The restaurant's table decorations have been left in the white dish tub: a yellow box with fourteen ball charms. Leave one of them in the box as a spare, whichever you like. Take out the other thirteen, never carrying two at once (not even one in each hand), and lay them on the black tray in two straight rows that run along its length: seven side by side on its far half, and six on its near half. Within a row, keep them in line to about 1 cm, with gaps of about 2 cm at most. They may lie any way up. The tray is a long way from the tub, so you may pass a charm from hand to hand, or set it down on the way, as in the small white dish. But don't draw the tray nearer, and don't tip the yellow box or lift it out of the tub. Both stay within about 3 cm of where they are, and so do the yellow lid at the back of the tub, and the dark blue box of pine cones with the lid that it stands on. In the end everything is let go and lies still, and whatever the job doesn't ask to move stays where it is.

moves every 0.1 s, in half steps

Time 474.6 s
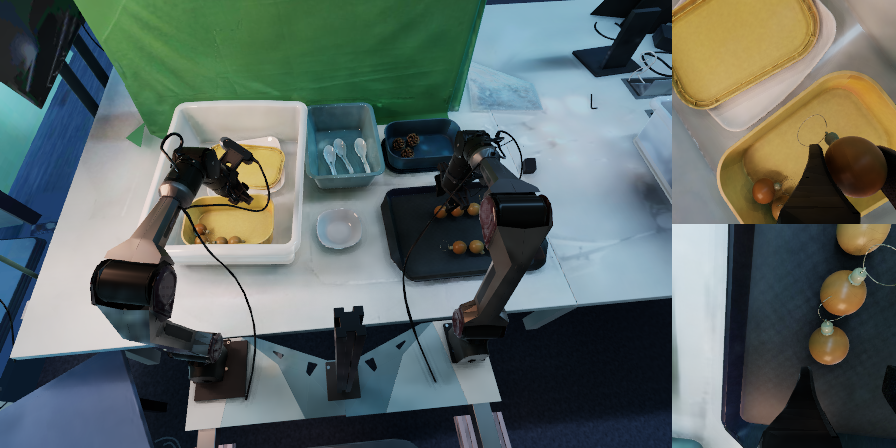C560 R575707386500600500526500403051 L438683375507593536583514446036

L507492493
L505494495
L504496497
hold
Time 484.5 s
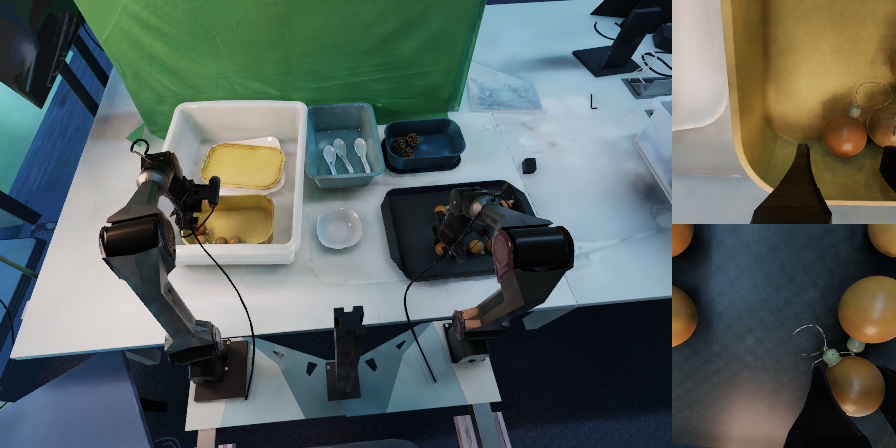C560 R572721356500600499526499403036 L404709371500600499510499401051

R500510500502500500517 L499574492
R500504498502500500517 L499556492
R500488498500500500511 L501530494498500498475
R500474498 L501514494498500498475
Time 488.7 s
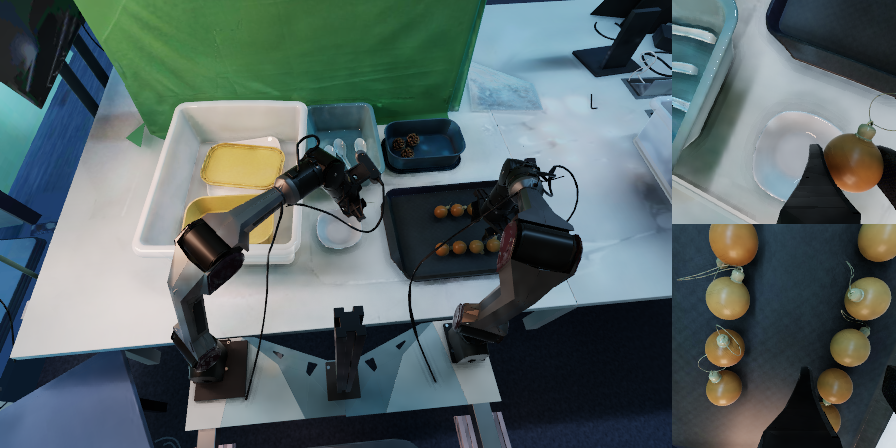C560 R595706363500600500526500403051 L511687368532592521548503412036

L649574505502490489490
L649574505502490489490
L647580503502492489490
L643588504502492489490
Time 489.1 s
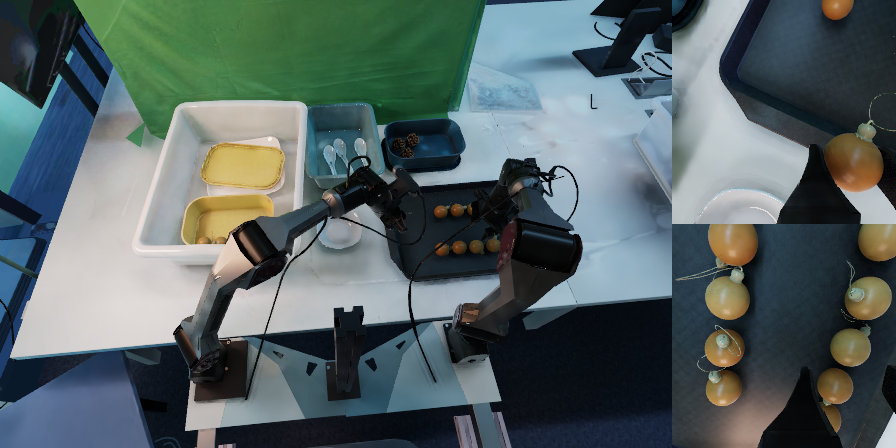C560 R595706363500600500526500403051 L537699367536591522553500415036

L615602505502494491490
L587612506503494493490
L549592509
L525568512
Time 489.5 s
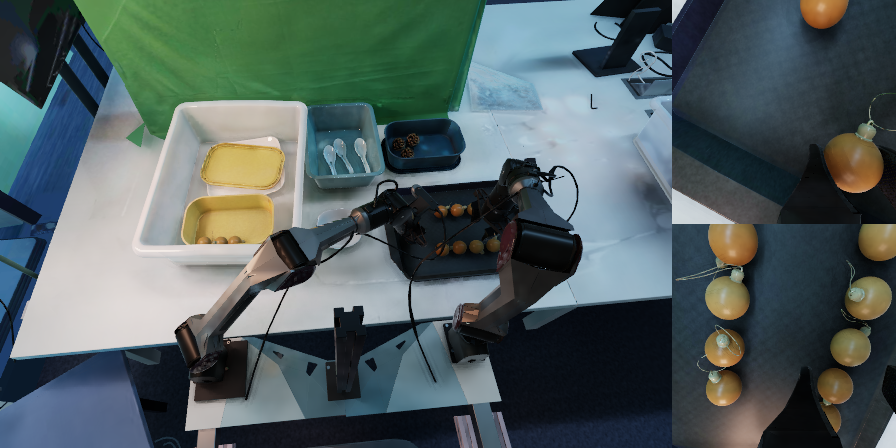C560 R595706363500600500526500403051 L552717366538590522556497417036

L512534512506500499517
L506516511506500499517
L503512508504502499510
L503510508
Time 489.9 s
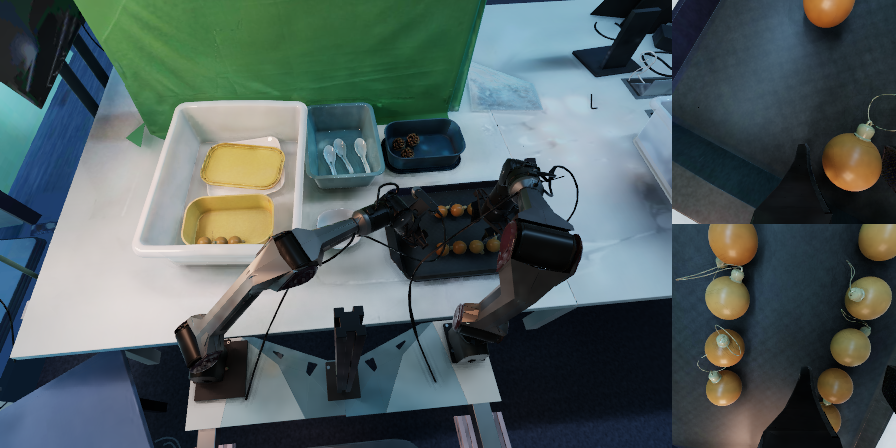C560 R595706363500600500526500403051 L553719366539589523556497417051

L503510508
L501512508
L496486503
L487460498
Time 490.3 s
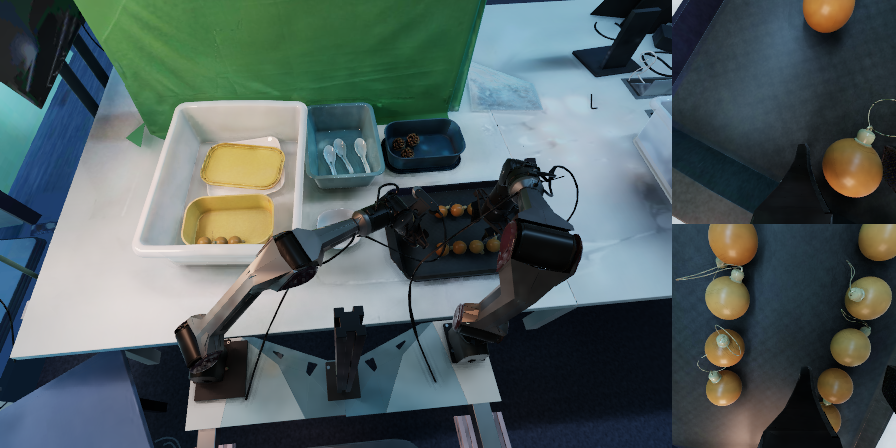C560 R595706363500600500526500403051 L554719367540589524556497417051

L452420493498490502500
L419384491496480503500
L379386494494468503500
L351404499492462503500
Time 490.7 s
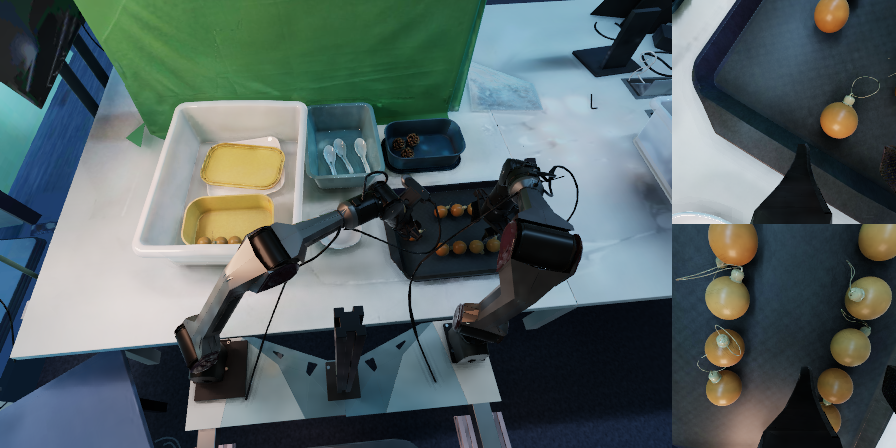C560 R595706363500600500526500403051 L542702364537589526563496423051

L332424505491456504500
L328432503490456502500
L329432501490456502500
L329432499490456502500
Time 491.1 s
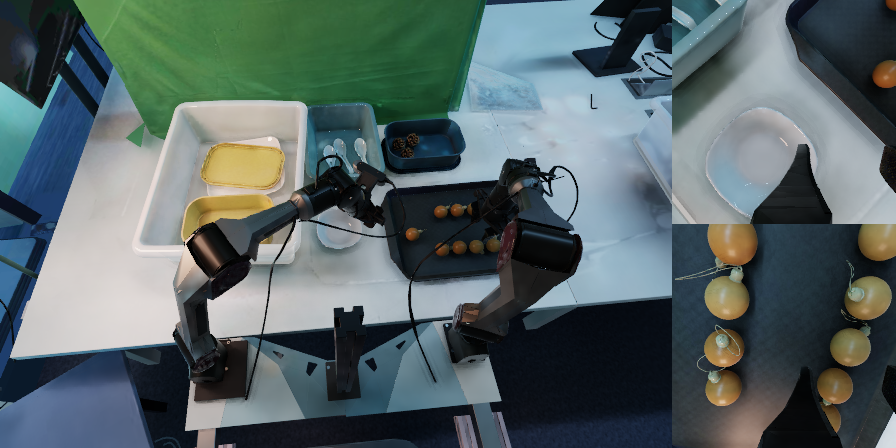C560 R595706363500600500526500403051 L515690365530591530580494440051

R474500505 L327438497489456504500
R448500507 L326444493489456504500
R395500515500500500508 L321458490489456504500
R356500523502500500508 L321468488489458504500
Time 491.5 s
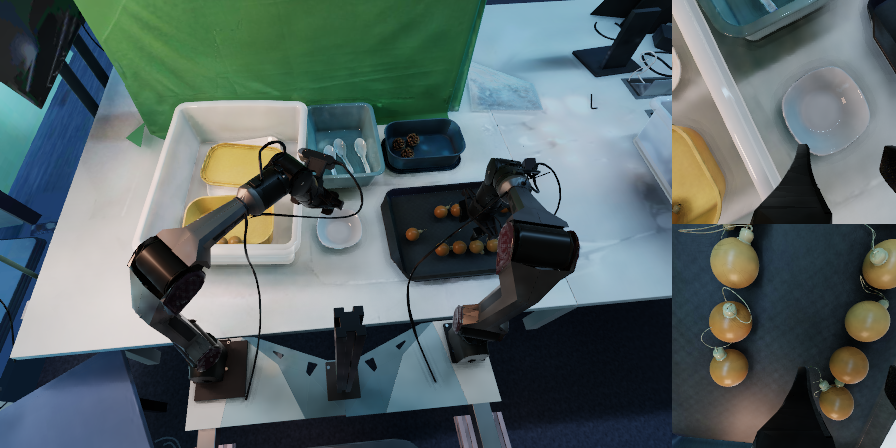C560 R584707364499600499526499404057 L487680365521592532592493462051

R332498527502502500509 L323482486486458503500
R326498528502504500506 L324488484486458503500
R361496528504504499505 L358494481488468502500
R393494524 L393498483490476502500
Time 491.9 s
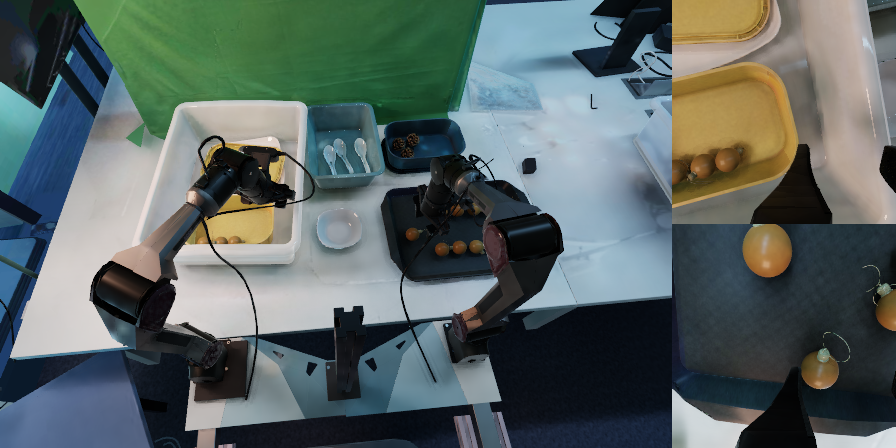C560 R560708367499600498526499403065 L463677365513594532598492483051

R442494515 L440500485494488499500
R473494509 L473502487494496499500
R493494507 L492502487
R497494507 L496502489
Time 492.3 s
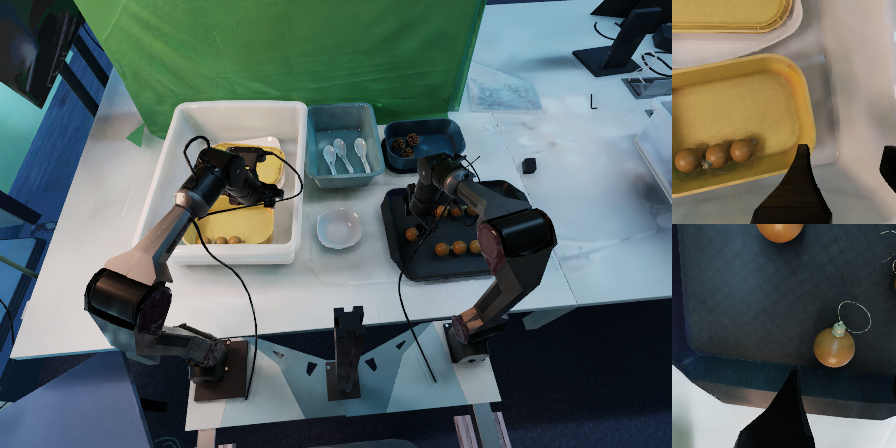C560 R553708368499600499525499403066 L456677365512594531599492488051

R497494507 L496502489
R497492507 L496502489
R501494506 L496500491
R501496504 L497500494
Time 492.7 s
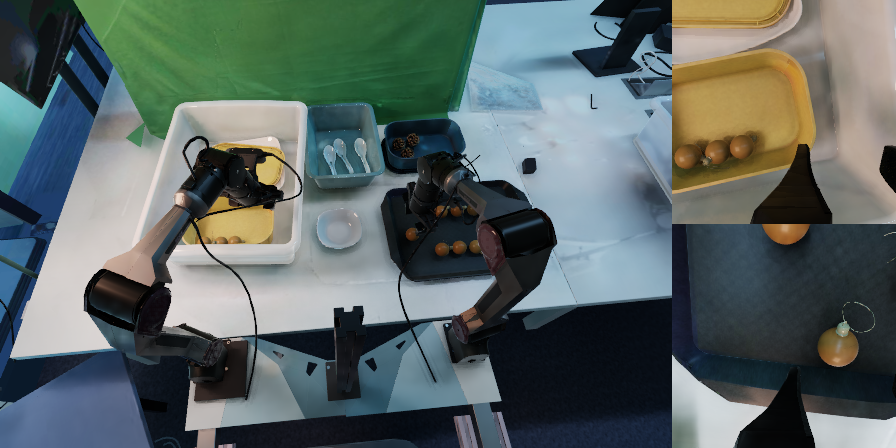C560 R553707369499600500525500403066 L456677364512595530599492487051

L497500496
hold
hold
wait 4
R499518496 L481514497494496501500
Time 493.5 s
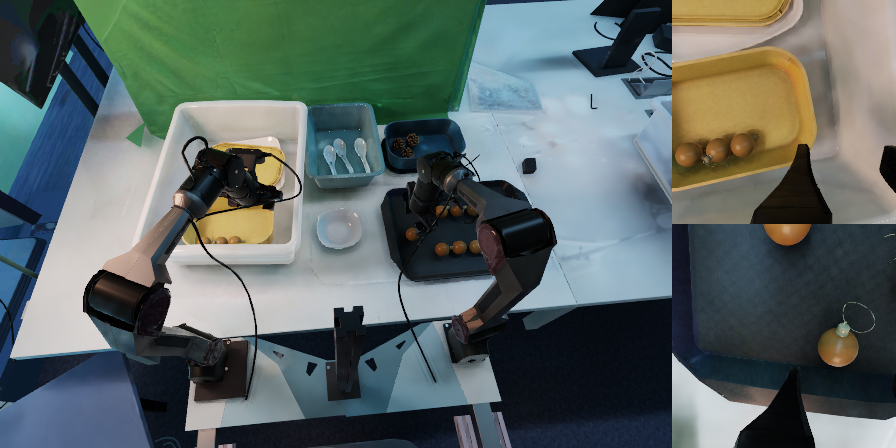C560 R553707369500600500525500403066 L455677363512595529599492488051

R499536494 L465528496489492504500
R499566494 L431560490477484506500
R499588496 L408586486469478508500
R500578500502500500490 L399614484459476510500
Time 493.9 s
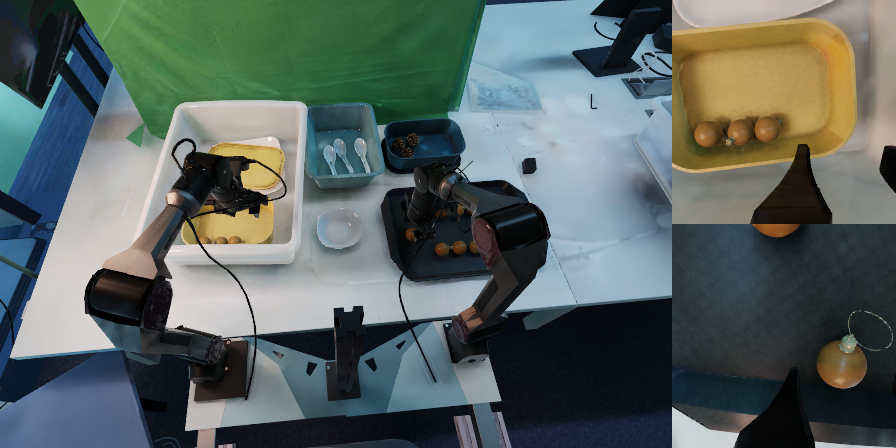C560 R553717368501600498525498403064 L443686361506598519600494499051

R500558502502500502490 L406628485453476511500
R498530502502500502466 L431610488463482509500
R500516500502500502471 L454586492475488507500
R500508498502500502484 L476550500489496504500
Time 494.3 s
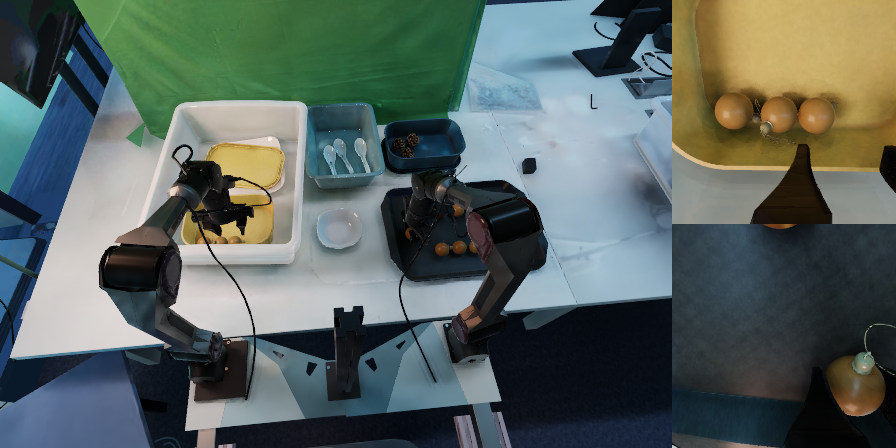C560 R553722368501600499525499403036 L433702359502600499599498511051

R500506498502500500492 L487526506
R502490498500500500492 L493512507
R502474498500500500492 L495510507
R517448523 L495510507
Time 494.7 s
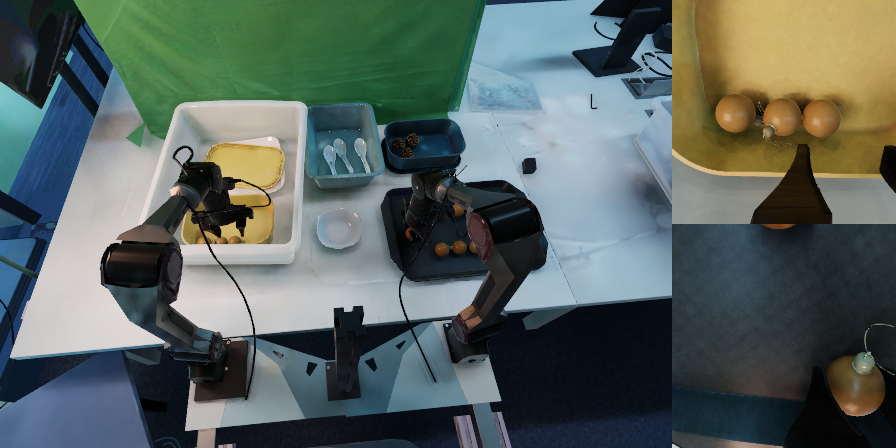C560 R553720368501600498525498403036 L432703359502600498599498511051

R532424551 L495510507
R551444580 L497508505
R566476592 L496504503
R553512567
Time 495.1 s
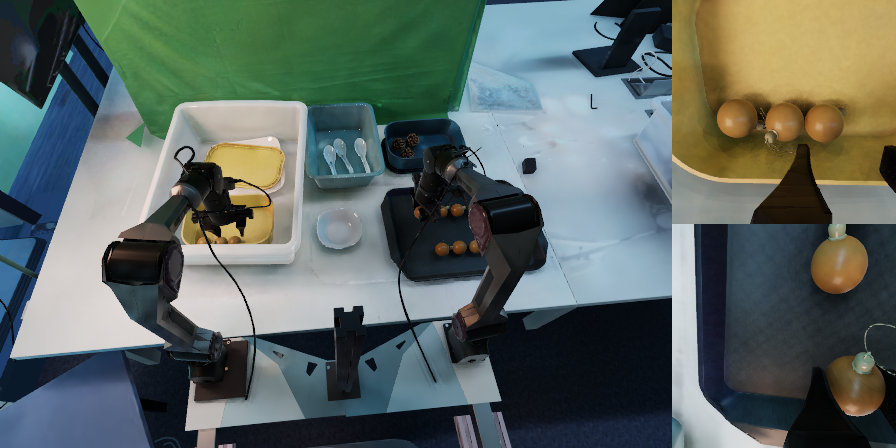C560 R559713380500600500525500403036 L432704359501600498599499510051

R536530540
R517522517
R506508513
R504498511
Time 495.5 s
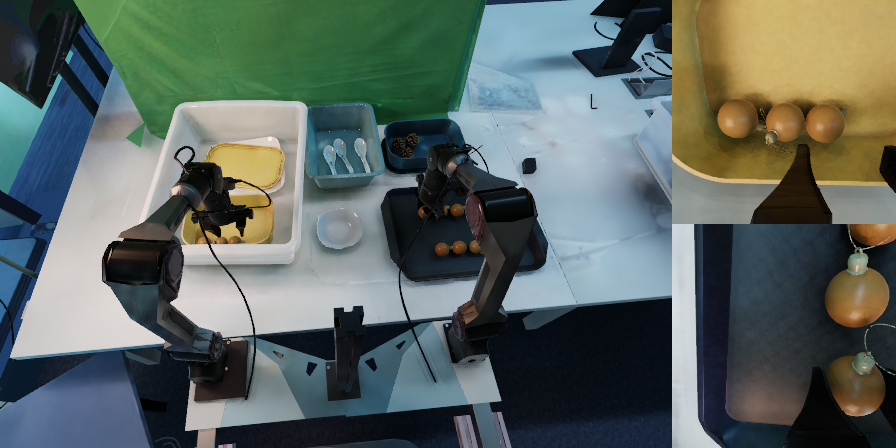C560 R563717383501600496526496403036 L432704359501600498599499510051

R502496512505502503490
R504496511
R502496512
R502496510
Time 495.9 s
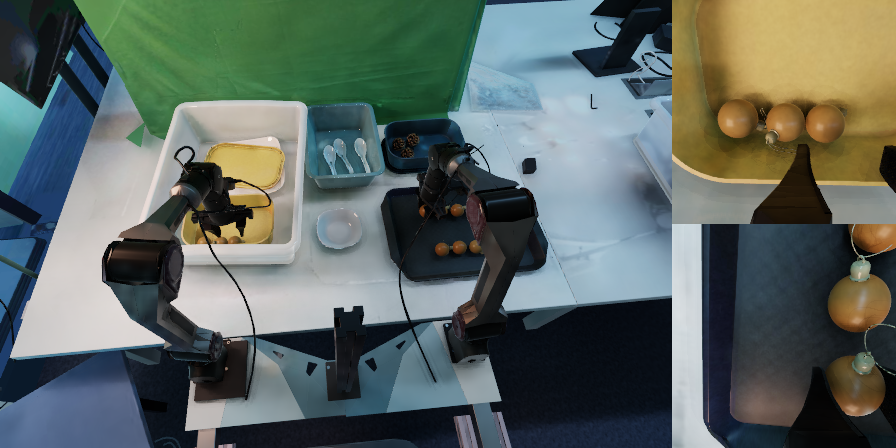C560 R564717384501600497526497403036 L432704359501600498599499510051

R499498506
hold
hold
hold
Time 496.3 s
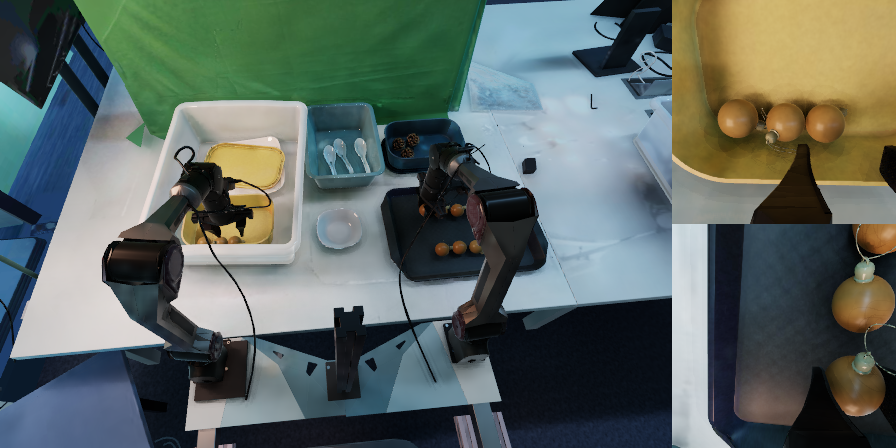C560 R563717385500600498525498403036 L432704359501600498599499510051

hold
hold
R501516496 L498518500
R501532492 L494536499
R502532489 L494562501
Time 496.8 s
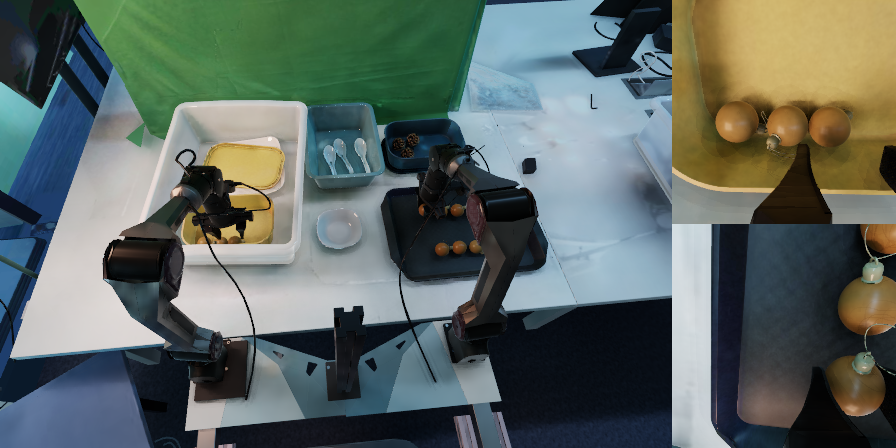C560 R563718385500600500525500403036 L431708359501600497599499510051

R502528487 L496578501
R502518489498498498517 L498566502
R500512490498498498517 L499548504
R500496488498500498511 L499542494496500501476
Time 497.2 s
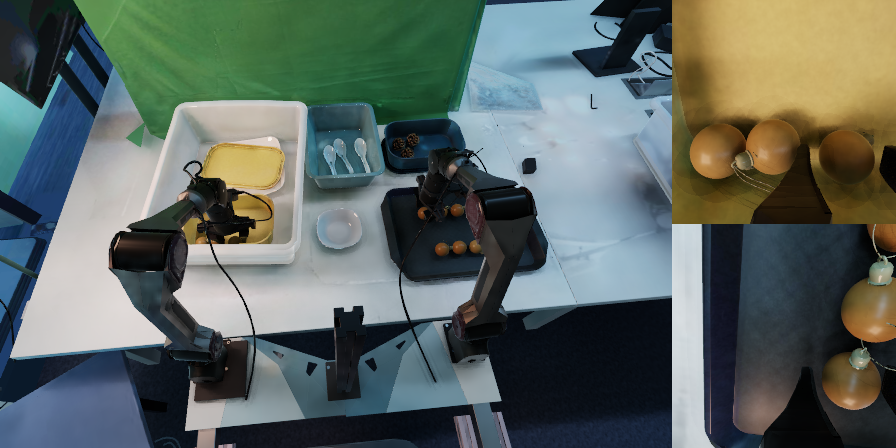C560 R563720385500600501525501403051 L431717359501600498599499510045

R500482488 L499522494496498501476
R500452488 L500502502500500500488
R500424490 L500500502500500500492
R500426490 L500482502500500500492
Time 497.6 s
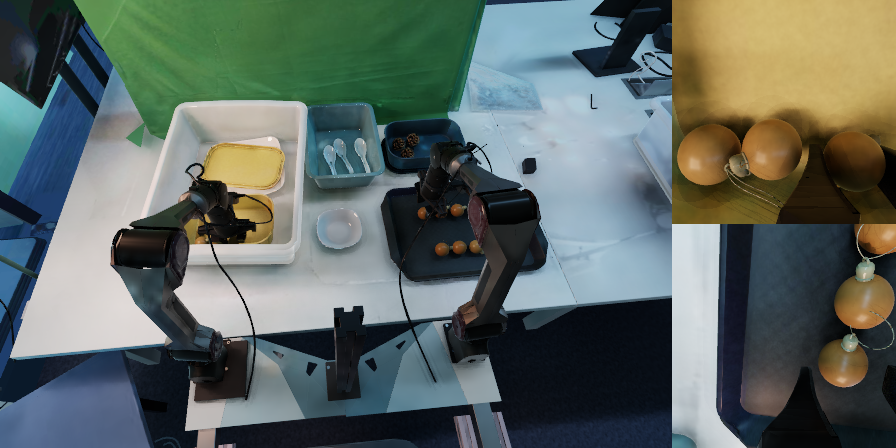C560 R563713385500600501526501403052 L431719359501600497599500510036

R500440488 L500464502500500500492
R502466487 L503420506502502500490
R502484487 L505382507
R502492489 L515366514517526493490
